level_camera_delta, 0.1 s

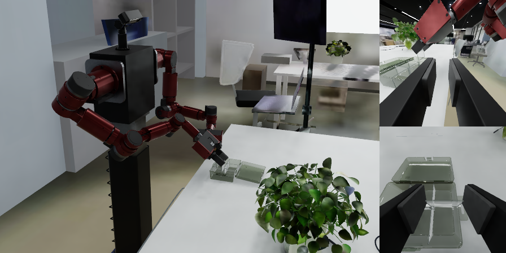R 151 772 1666, 73 64 -25, -33 0 -94, 47. L 82 771 1861, -14 0 -99, -99 -1 14, 16. Camera 866, 0 34 94, 100 0 0

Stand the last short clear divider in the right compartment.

R499505500501500499499 L500500500500500500499
